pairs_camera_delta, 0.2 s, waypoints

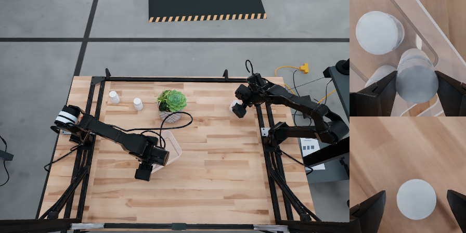R 320 -68 1108, -40 12 91, 58 -73 35, 62. L -113 205 972, 8 43 90, -18 89 -41, 37. Camera 1046, 1 -42 -91

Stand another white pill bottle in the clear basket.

R: position x=-1 y=+0 z=+2 rotation rx=+0.0 ry=+0.2 rz=+0.2 grip=+1 | L: position x=+0 y=+2 z=+5 rotation rx=+0.1 ry=-0.1 rz=-0.2 grip=-11
